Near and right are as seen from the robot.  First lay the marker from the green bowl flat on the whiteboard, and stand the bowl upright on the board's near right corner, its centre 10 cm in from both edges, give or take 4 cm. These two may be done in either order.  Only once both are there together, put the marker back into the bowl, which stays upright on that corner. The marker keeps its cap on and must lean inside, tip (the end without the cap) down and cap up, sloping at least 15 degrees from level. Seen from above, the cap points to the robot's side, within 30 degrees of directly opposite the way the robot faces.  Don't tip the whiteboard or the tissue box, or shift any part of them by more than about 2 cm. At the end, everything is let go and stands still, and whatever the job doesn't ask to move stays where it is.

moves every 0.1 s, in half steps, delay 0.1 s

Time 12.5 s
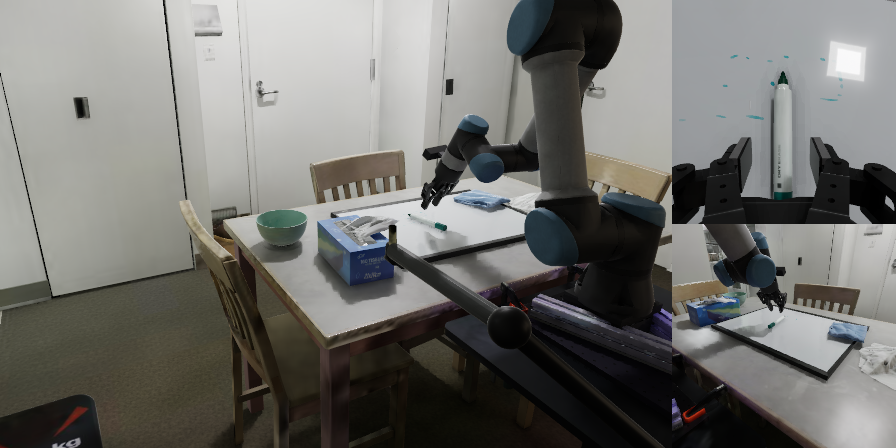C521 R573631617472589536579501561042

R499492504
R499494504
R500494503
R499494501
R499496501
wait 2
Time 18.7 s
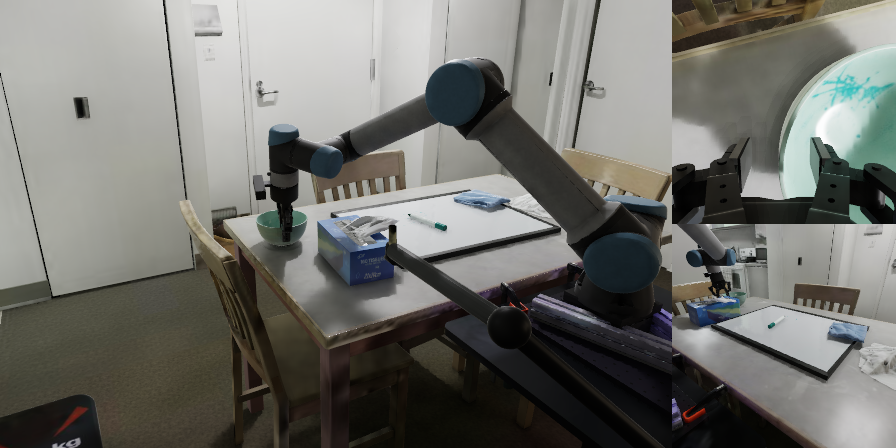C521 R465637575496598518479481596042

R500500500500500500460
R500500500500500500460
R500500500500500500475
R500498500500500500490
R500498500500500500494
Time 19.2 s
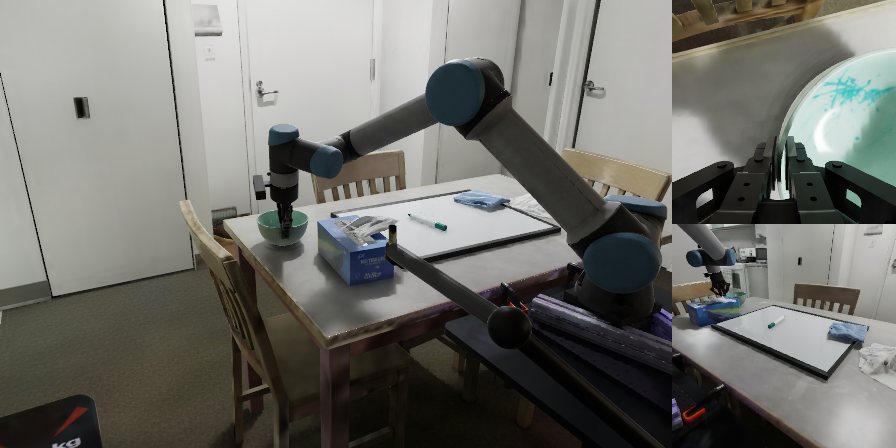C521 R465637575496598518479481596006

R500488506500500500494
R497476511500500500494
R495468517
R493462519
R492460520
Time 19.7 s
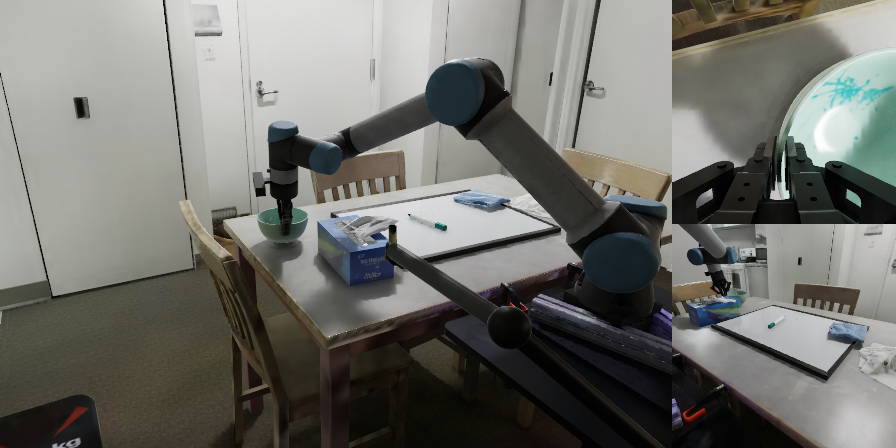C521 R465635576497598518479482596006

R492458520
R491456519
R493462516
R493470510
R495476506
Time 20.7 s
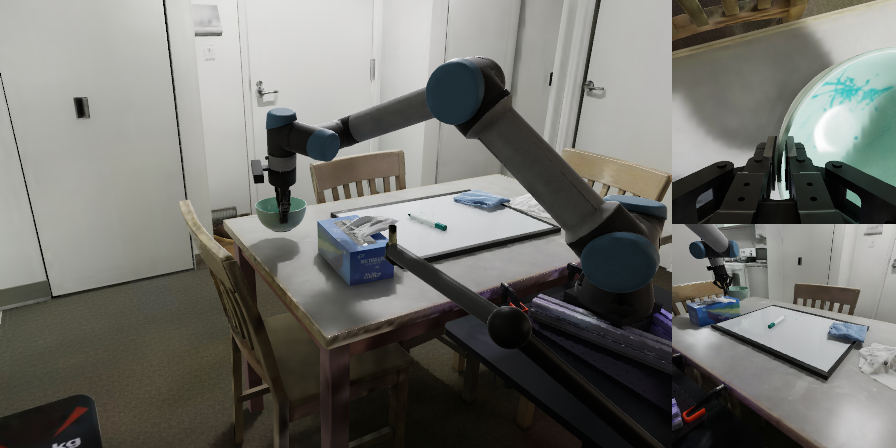C521 R464628580496598518479481596006

hold
hold
hold
hold
R512498511
R541496541500508500494
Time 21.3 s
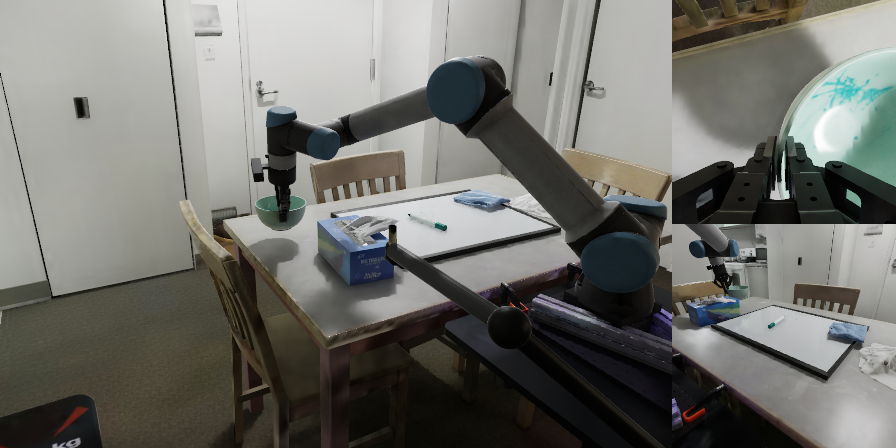C521 R464627581496598518479481596006

R590490585500518500494
R642486623500528500494
R692482649500534500494
R738480656500540500494
R776480648500546500494
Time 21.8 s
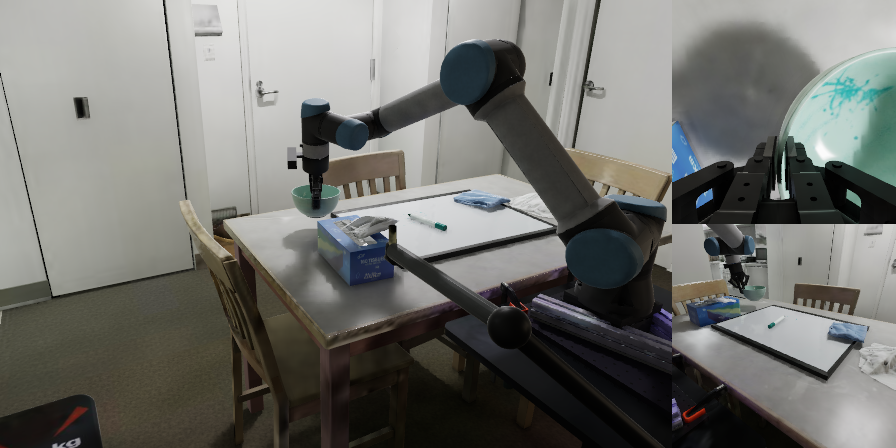C521 R492624604499598519496481598006

R686488588500532500494
R701490572500534500494
R739492561500540500494
R712494552500534500494
R710496528500534500494
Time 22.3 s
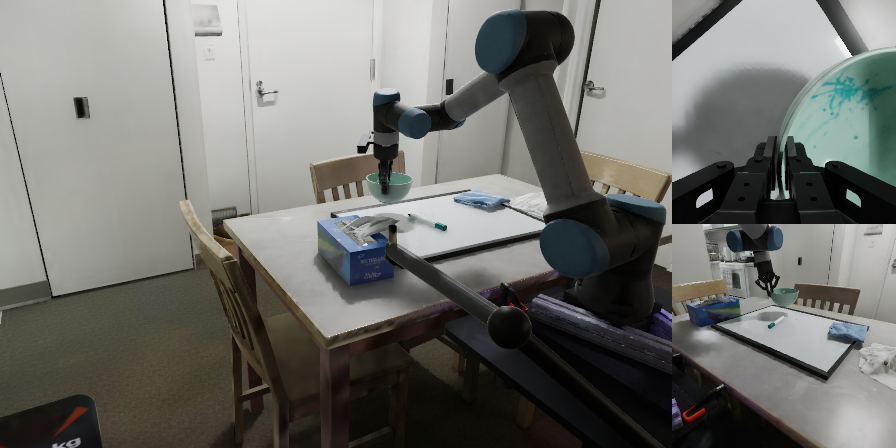C521 R546621625505598518527481595006

R732500505500538500494
R705502501500536500494
R686504481500534500494
R690508462500536500494
R743512435500546500494
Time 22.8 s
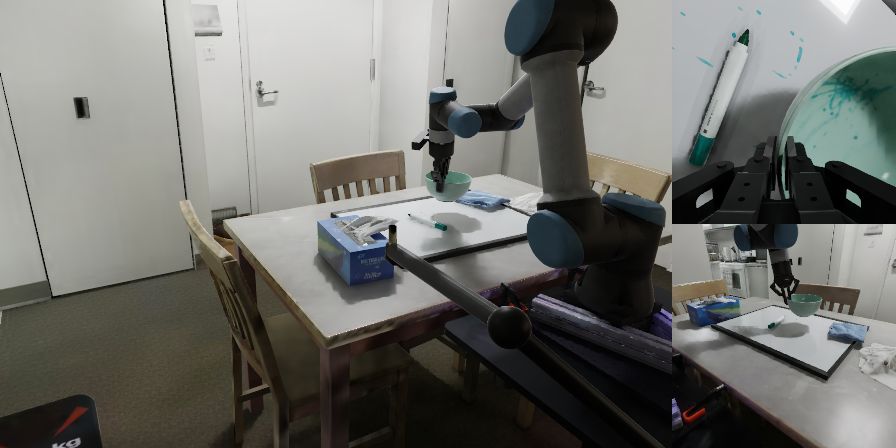C521 R590621625509598516550481584006

R699512429501540499494
R655514429500532500494
R610512439500524500494
R565508460500516500494
R528504482499508499494
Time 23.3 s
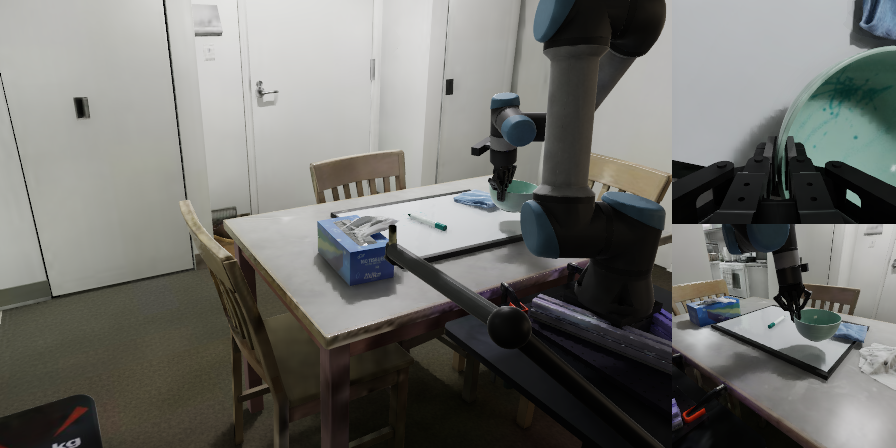C521 R628623611513598513571481568006

R507504496
hold
hold
R501504499
R501504499
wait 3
R499514499
R500526500
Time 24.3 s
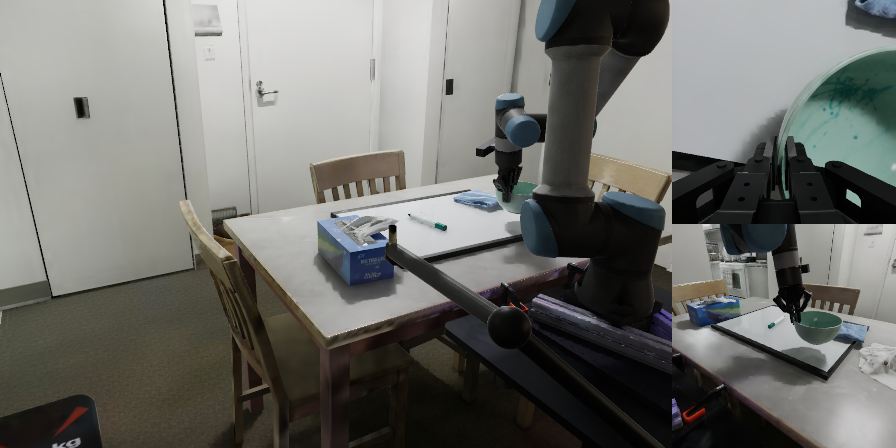C521 R630624610514598513572481566006

R500534500
R500534500
R500534497
R500528497
R499520499
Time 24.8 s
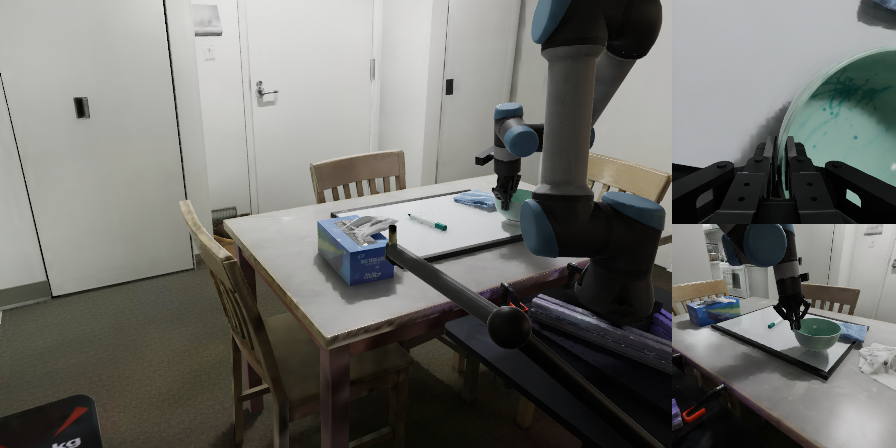C521 R630631610514598512573481566006

R500510500
R500506500
hold
hold
R500502500500500500536
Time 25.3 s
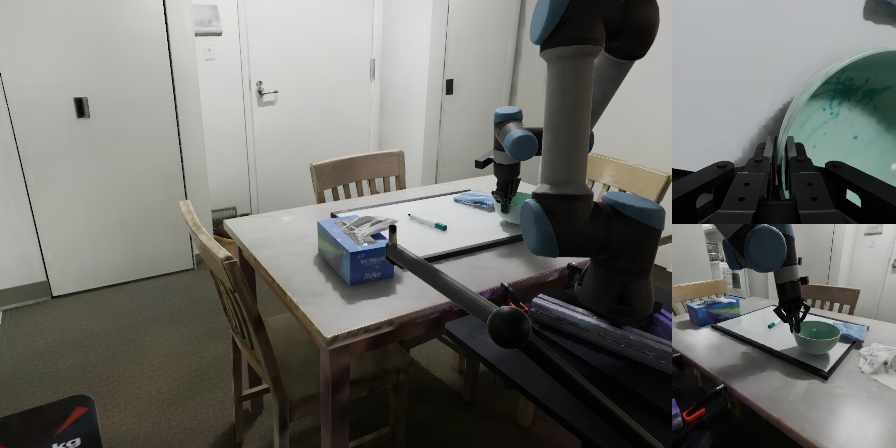C521 R630632610514598512573481566006

R500502500500498500536
R500502500500498500536
R499500499500500500524
R500496500500500500511
R500494500
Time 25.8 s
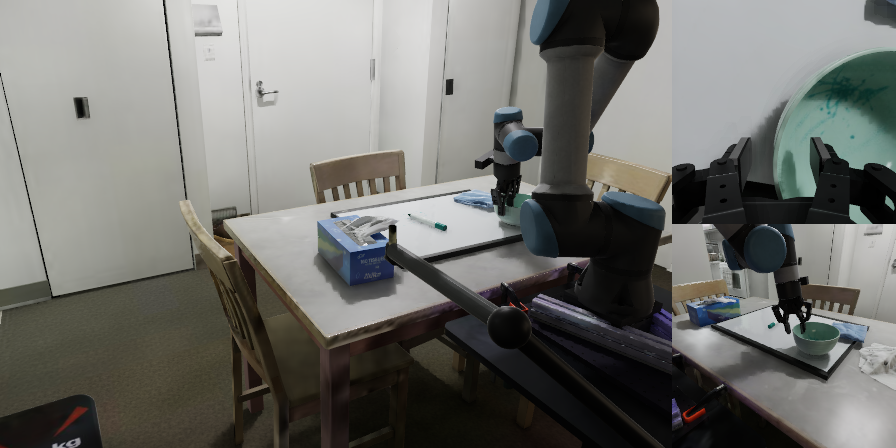C521 R630633610514598513572481566042

R499482499
R496470499
R494460497
R496464499
R496464499
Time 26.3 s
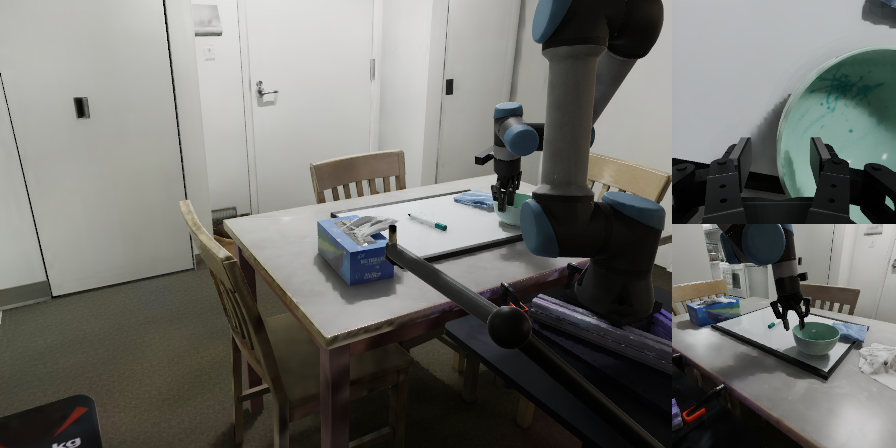C521 R630629608514598512572482567042

R496464502
R494460500
R494460500
R494464500
R497476503
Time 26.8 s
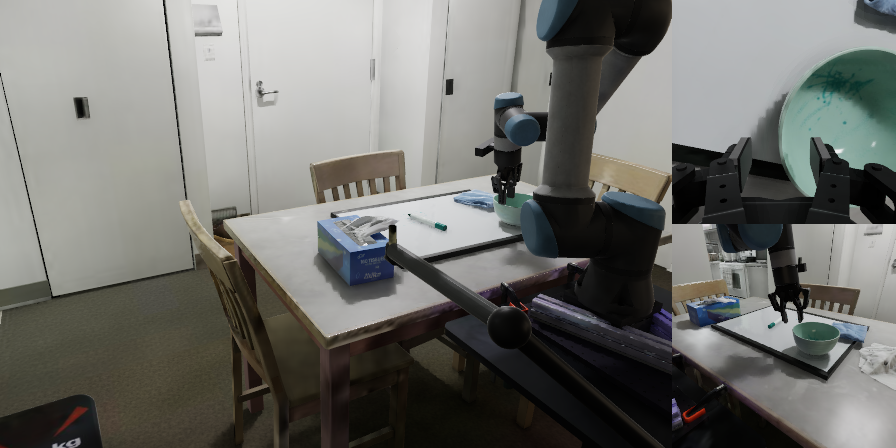C521 R629622607514598512572482567042

R499486504
R499492504
R499492504
R500496503
hold
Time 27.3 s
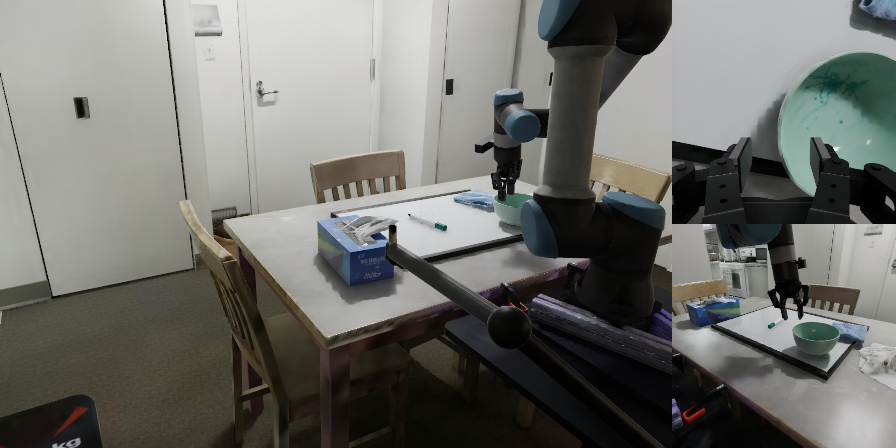C521 R629620608514598512572481567042

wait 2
R478500509500502503500
R420504532497504509500
R342512551492508517500
R277522556486510520500
R252530538482510519500
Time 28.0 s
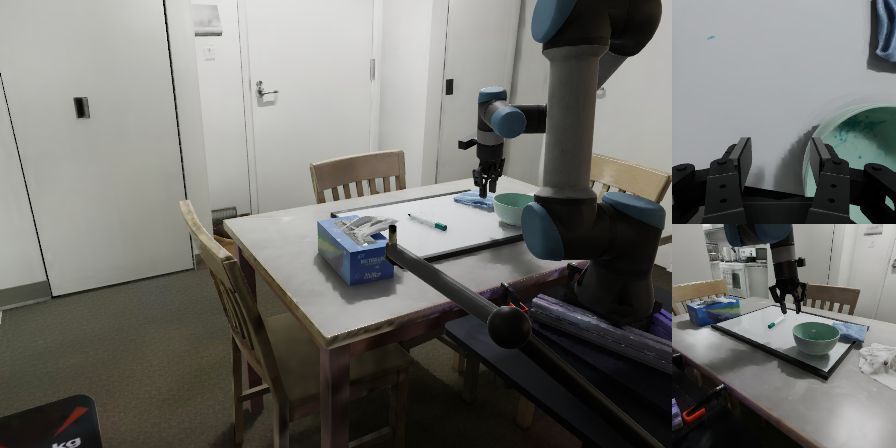C521 R611620614508599510575487565042

R271532515482510513500
R340526497486508509500
R423516494493504504500
R482510496
R500508497
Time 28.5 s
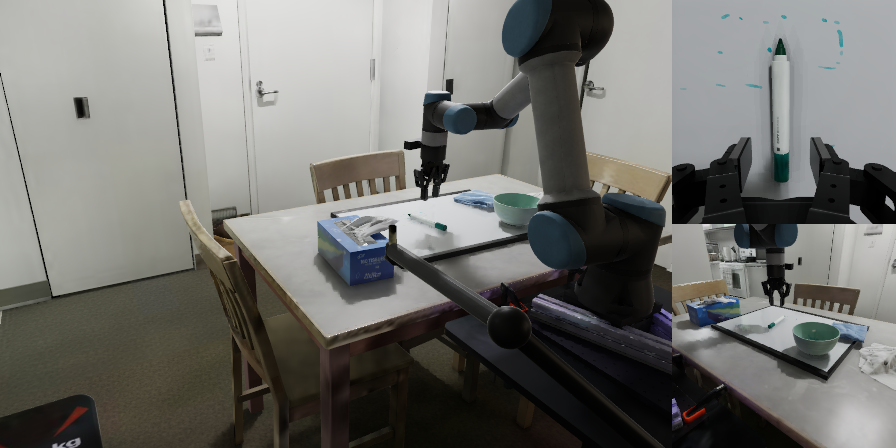C521 R573624617500600501579500561042

R500508497
R500508497
R500506497
R501504499
hold
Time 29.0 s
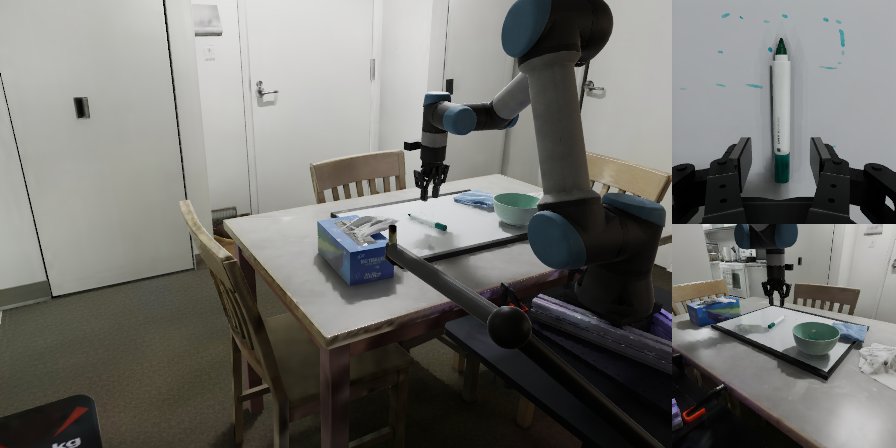C521 R573625617500600500579500561042

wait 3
R500514500
R499526501
R499534501
R499532501
R499532501
R499534501
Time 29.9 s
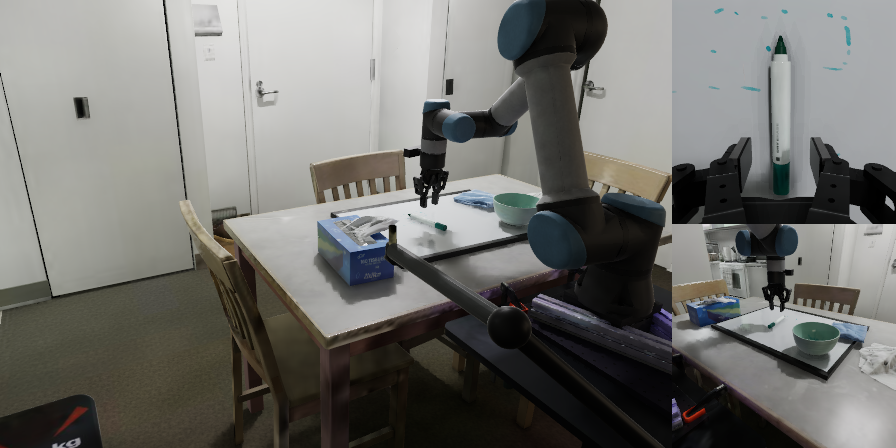C521 R573631618500600500579500561042

R497532500
R497532500
R497532500
R500534500
R500532500
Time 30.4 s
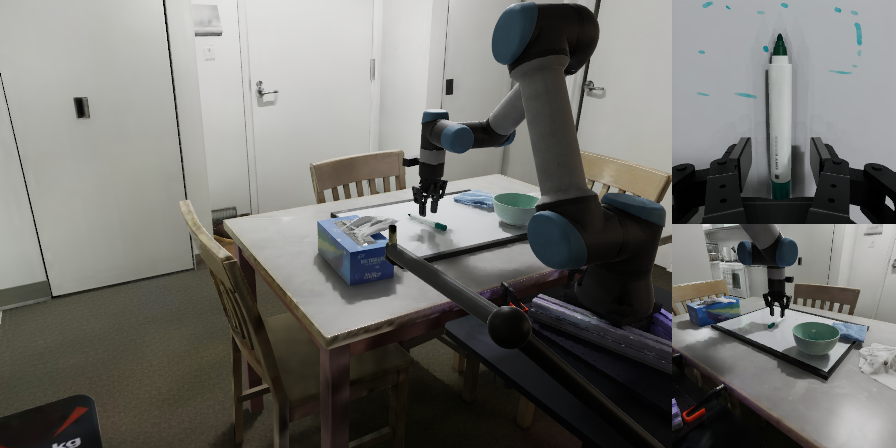C521 R573638618500600500579500561042

R499532499
R499526499
R499520499
R500510500
R500506500
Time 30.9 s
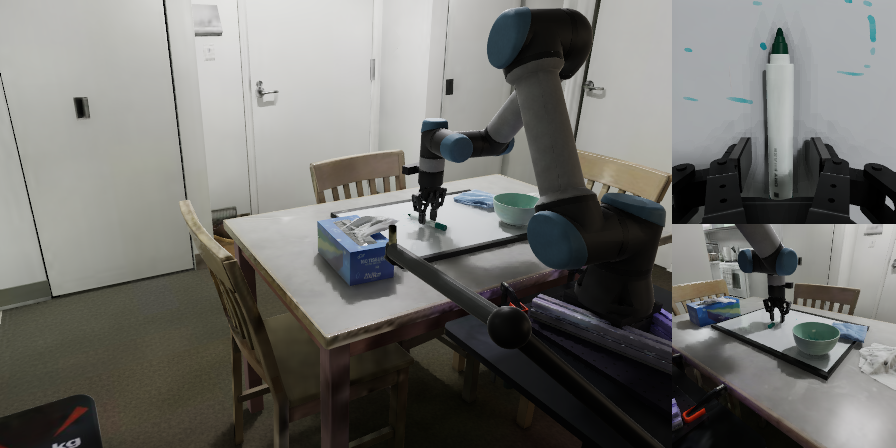C521 R573644618500600500579500561042

hold
hold
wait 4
R500500500500500500460
R500500500500500500460
R500498500500500500460
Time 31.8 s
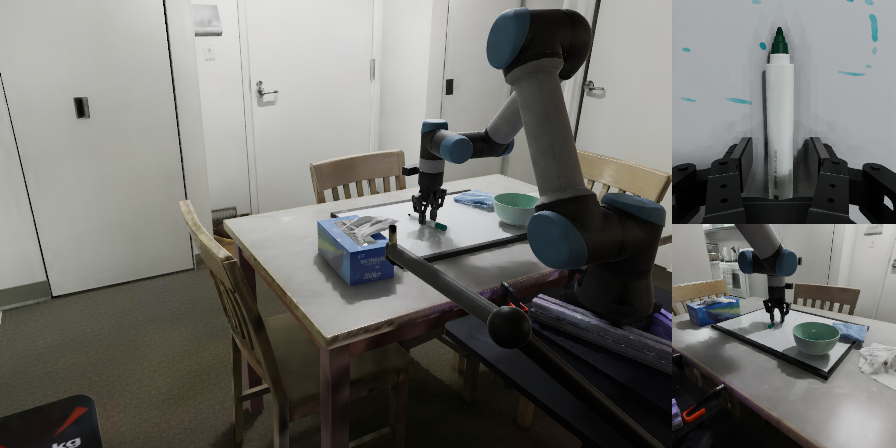C521 R573645618500600500579500561033

R500498500500500500475
R500498500500500500483
R500496500500500500483
R500484500500500500483
R500472500
R499462501
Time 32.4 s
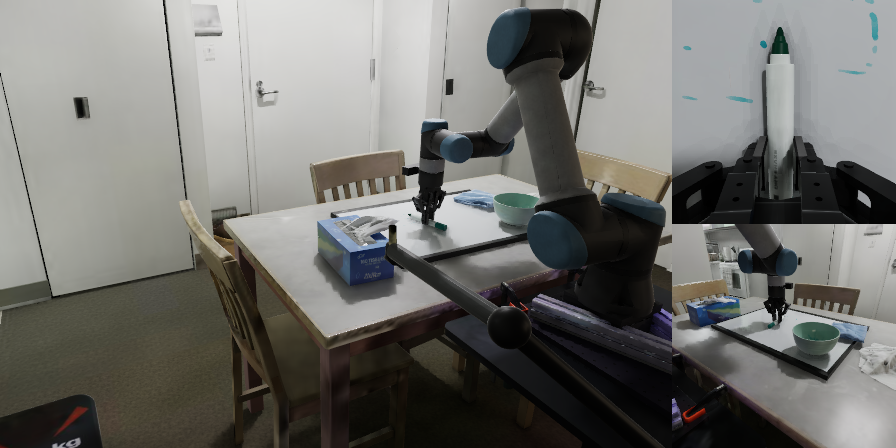C521 R573644617500600500579500561017

R499462504
R499462504
R499460504
R497458506
R497456506
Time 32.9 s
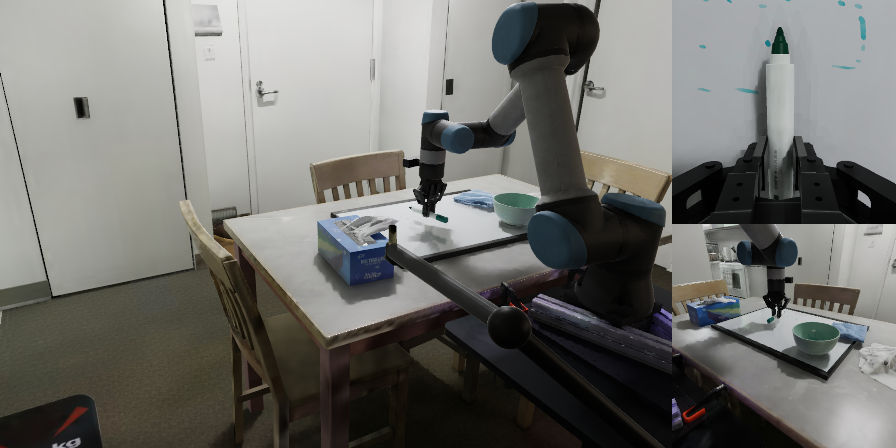C521 R573636617500600499579501561017

R497458506
R497470506
R497482506
R497490506
R499492504
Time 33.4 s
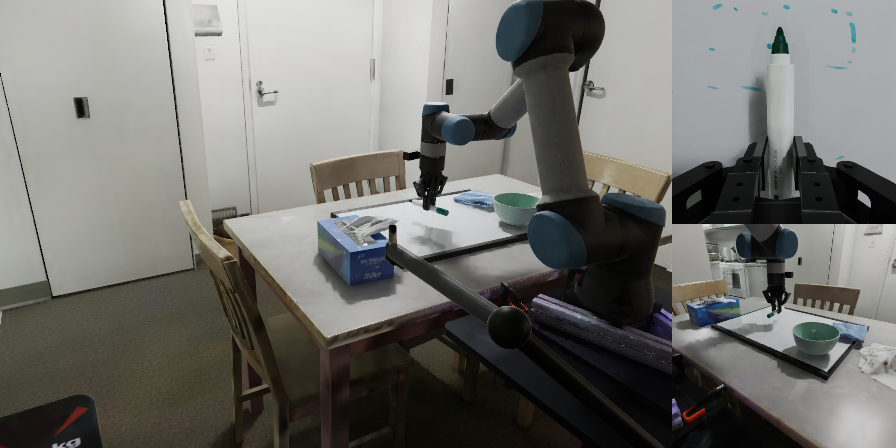C521 R573632617500600499579500561017

R499492504
R499492504
R499494504
R500496503
hold
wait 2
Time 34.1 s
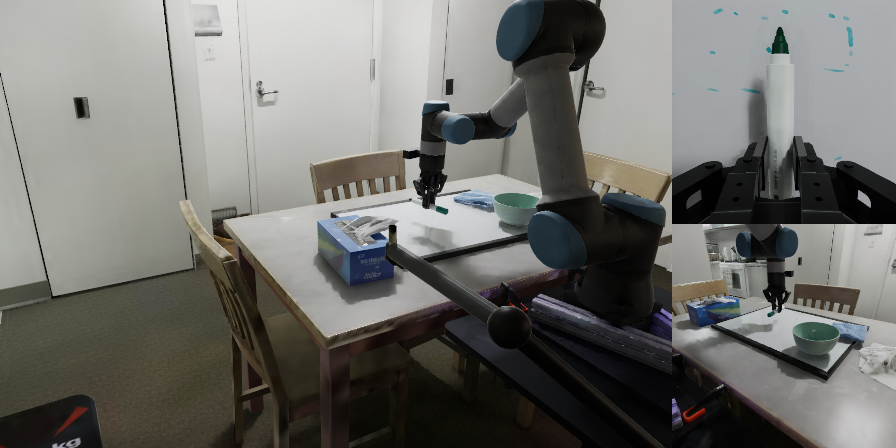C521 R573631618500600500579500561017

hold
R534492508499504499490
R621476524496510493490
R733454530490516488490
R813440513483520486490
R716458495487514490490
R704462470487514493490
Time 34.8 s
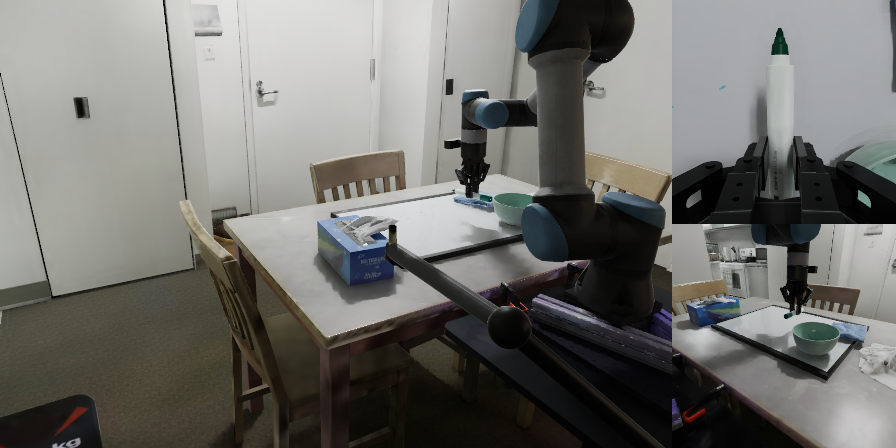C521 R613623622506600493585499553017

R686466455486512495490
R692464451486514498490
R587484472493506499490
R521500490
R498504496
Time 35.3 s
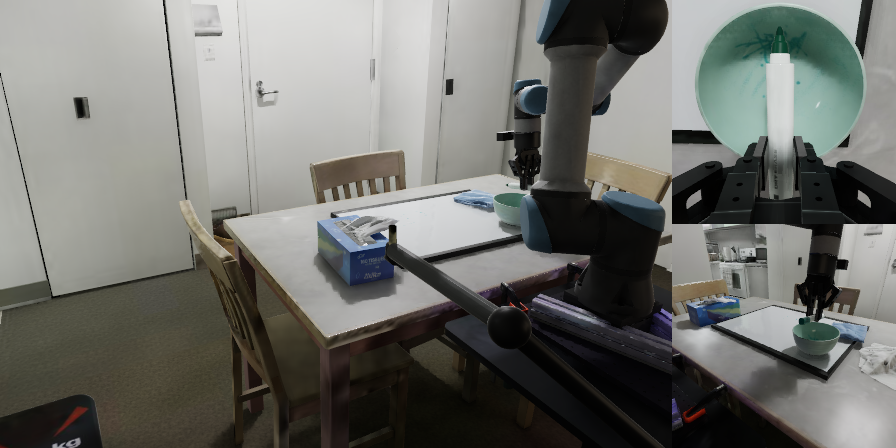C521 R646616615508599485589500546017

R500504494
R501504496
R501504496
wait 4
R500514500487500493490
R500526497476500488490
R500526500476500488490
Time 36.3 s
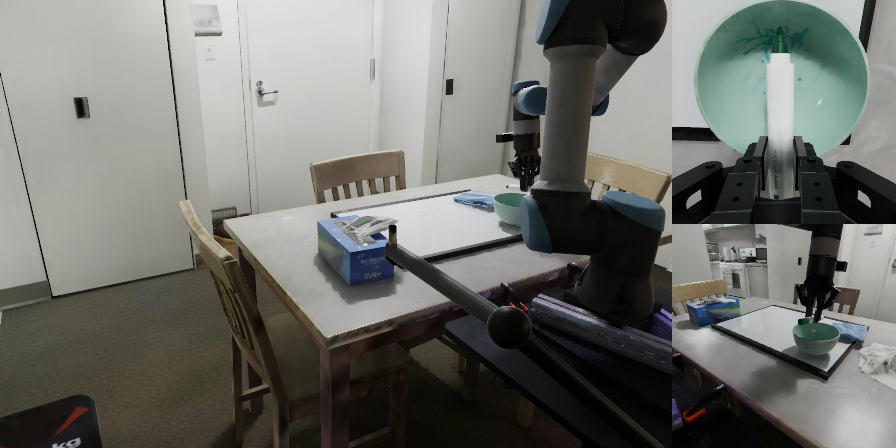C521 R646618614510598481589500546017

R501524499476500488490
R500526500474500487490
R499524501477500486490
R499524501477500486490
R499526501474500487490
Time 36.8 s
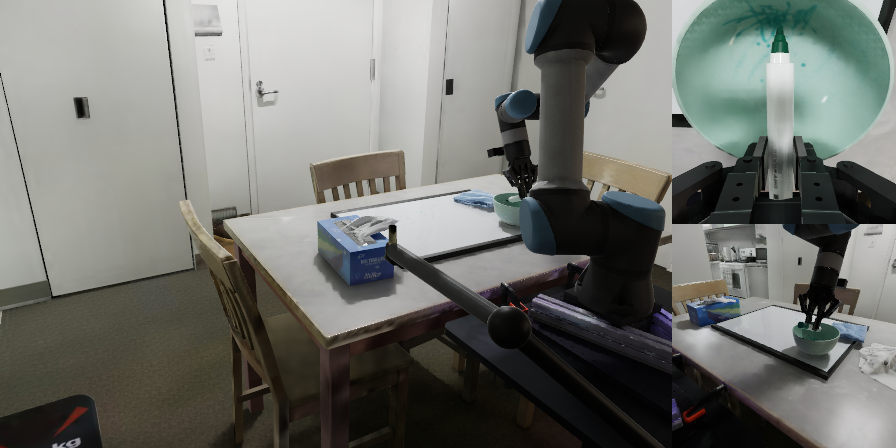C521 R646623614520590462589500546017

R500524503476500488490
R500526503487500493490
R500528503
R497528503
R497520503
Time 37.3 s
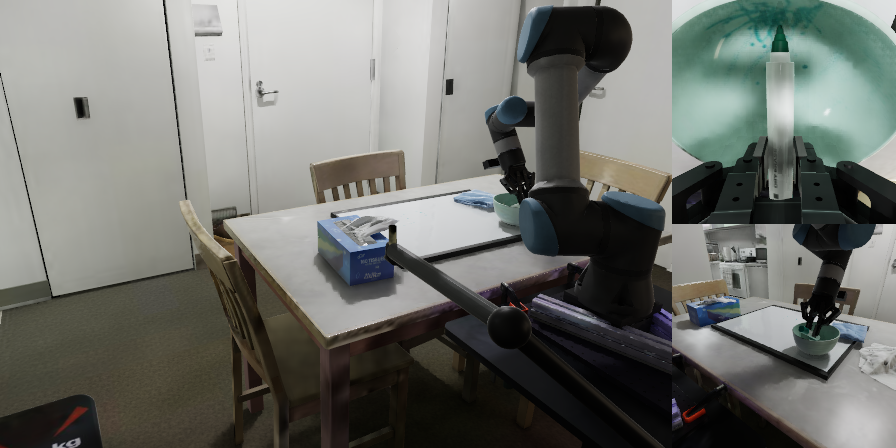C521 R647629614525584451589500546017

R497512500
R499510499
R499506499
R499504501
R499504501500500500519
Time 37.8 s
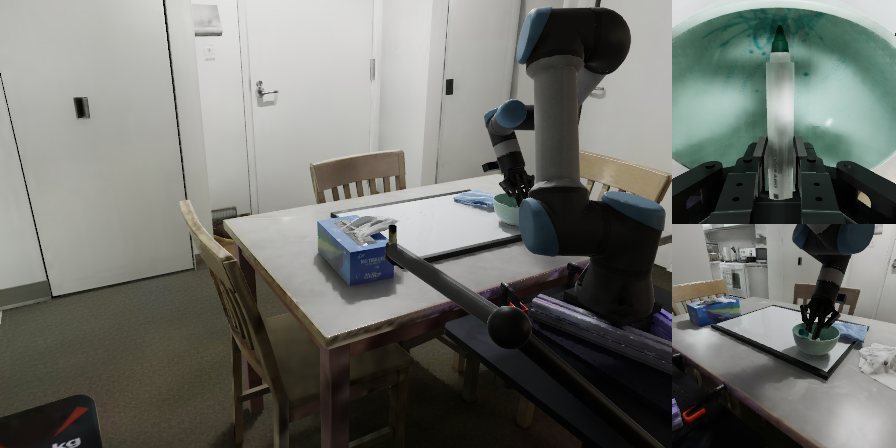C521 R647631614525584451589500546017

R499504501500500500519
R499502501500500500519
R500500500500500500511
R500496500
R499492501
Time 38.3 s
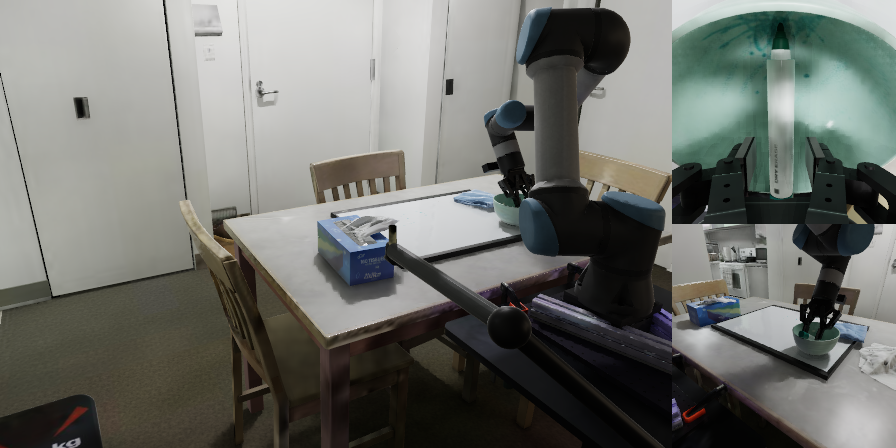C521 R647631614525584451589500546036

R496482507500500500506
R492474514501500501506
R491468519503500500506
R491468519
R492466520
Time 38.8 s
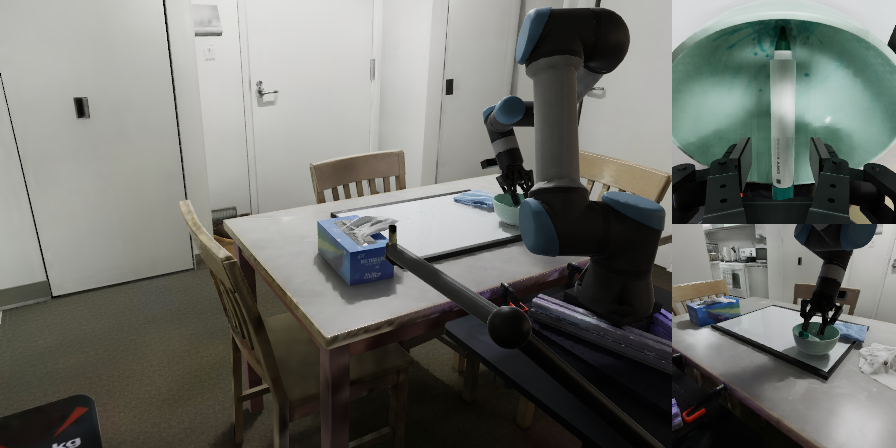C521 R645628615525584451589500546042

R492466520
R491466521
R492474514
R492474514500500500523
R492474514500500500523
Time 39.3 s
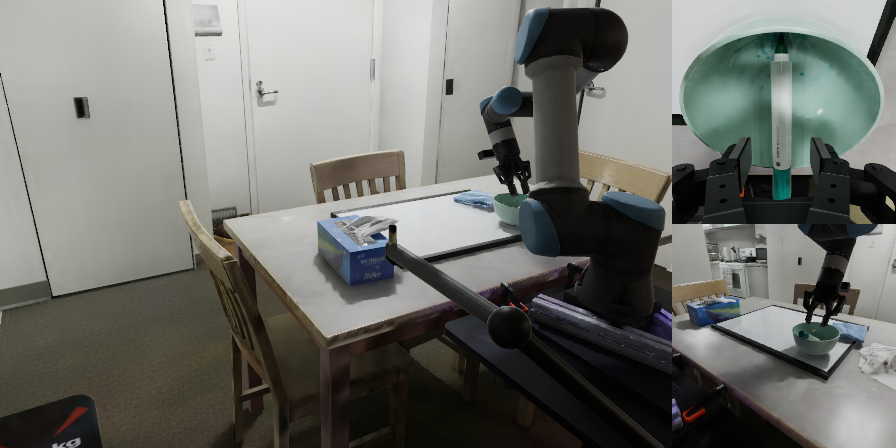C521 R644622619525584451589500546043

R491468519500500500522
R492470517500500500509
R492470517
R491470519
R489470517
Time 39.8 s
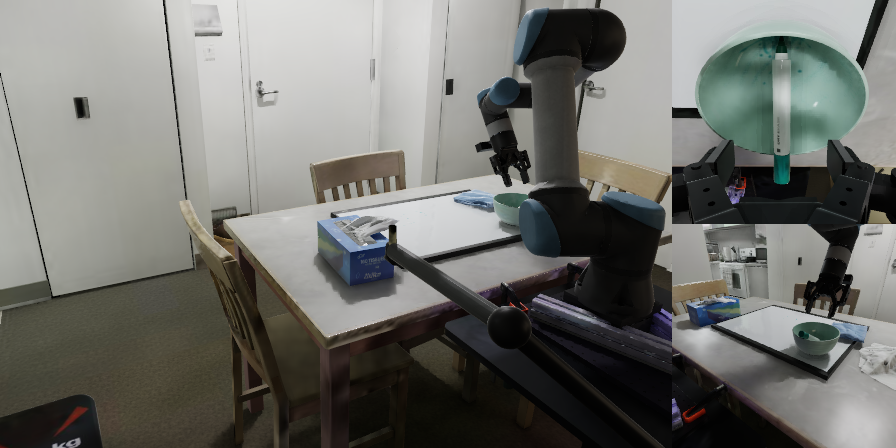C521 R642616623525583451589500546065

R491472516
R495484509
R497494506
hold
hold
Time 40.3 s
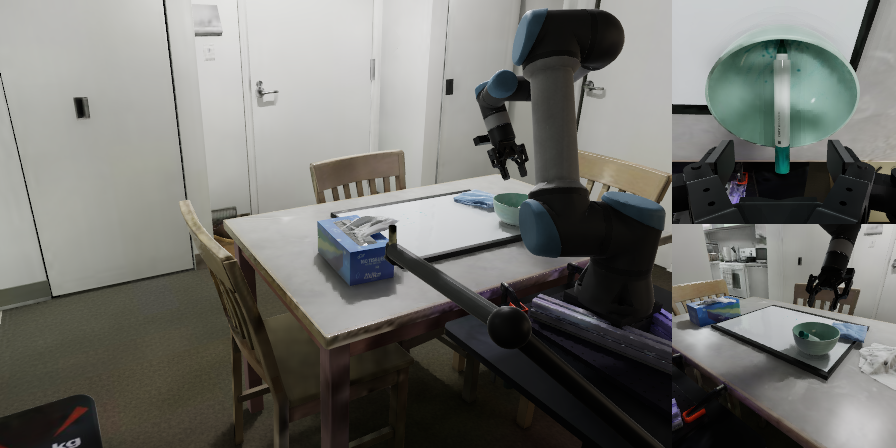C521 R641612625525584451589500546065

hold
hold
hold
hold
hold
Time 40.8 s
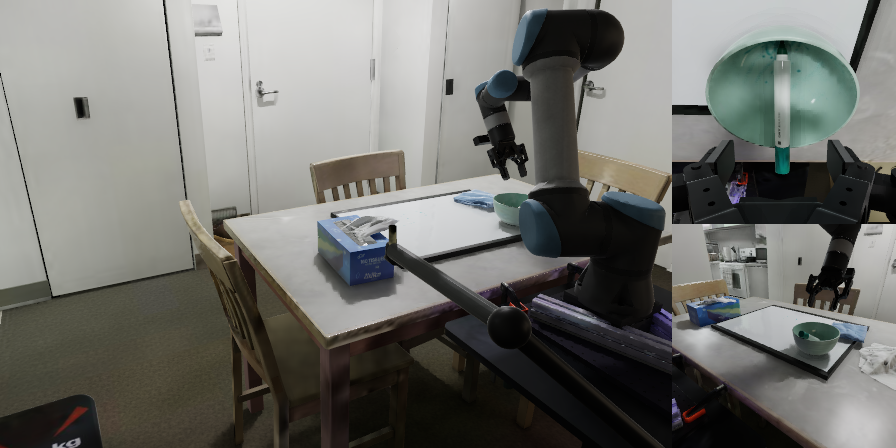C521 R640612625525584451589500546065

hold
hold
hold
hold
hold
